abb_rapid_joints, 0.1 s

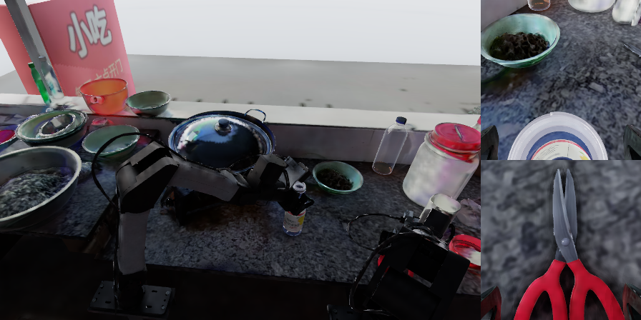R joints -38 56 17 -17 -12 -15, 207 -428 44, 57 -18 -81, -33 -94 -2, 85. L joints -56 105 66 12 0 0, 297 -134 164, 50 -74 -45, -83 -56 0, 86. Camera -328 -14 751, 79 8 -60, 11 -99 0
T_ROB_R: MoveAbsJ [-38.0,55.8,17.1,-16.8,-11.7,-14.5], vmax, fine, tool0;
T_ROB_R: g_MoveTo 85.2;
T_ROB_L: MoveAbsJ [-56.5,105.3,66.3,12.1,-0.4,-0.1], vmax, fine, tool0;
T_ROB_L: g_MoveTo 85.7;

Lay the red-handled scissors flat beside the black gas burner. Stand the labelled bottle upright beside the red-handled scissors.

T_ROB_R: MoveAbsJ [-37.9,56.1,17.4,-16.4,-9.9,-13.8], vmax, fine, tool0;
T_ROB_R: g_MoveTo 85.4;
T_ROB_L: MoveAbsJ [-56.6,105.5,67.0,12.3,-0.6,-0.2], vmax, fine, tool0;
T_ROB_L: g_MoveTo 85.1;
